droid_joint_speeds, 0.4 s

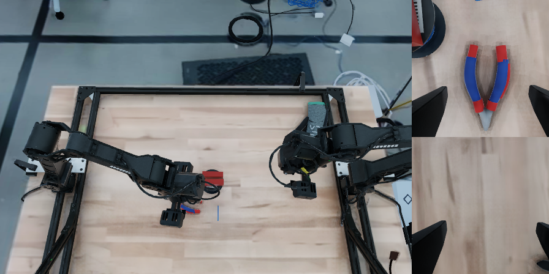R joints -1 63 49 -57 0 0, 5 -228 138, 1 32 -95, 100 -3 0, 79. L joints -8 106 70 -37 -1 0, -62 69 51, -5 -30 -95, -99 15 0, 69. Camera -303 26 1043, 42 -2 -91, 1 -100 2

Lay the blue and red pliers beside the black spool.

[0.00, 0.00, 0.00, 0.00, 0.00, 0.00, 0.00, 0.00, -0.58, -0.10, -0.48, 0.00, 0.00, 0.12]
